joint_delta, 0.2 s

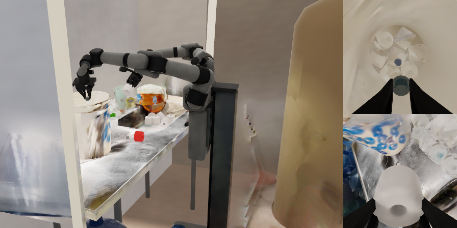R joints -87 63 -71 -92 98 51 -43, 484 -126 235, 14 81 -57, 60 -53 -60, 44. L joints -109 43 -88 -59 38 20 -87, 538 257 288, 5 -26 -97, -97 -25 2, 20. Torso joints 609. Base. Camera -337 1697 796, 28 -90 -34, -96 -30 0

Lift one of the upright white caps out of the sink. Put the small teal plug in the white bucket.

R500500500500500500500487 L518500495484517515525483 B500500500
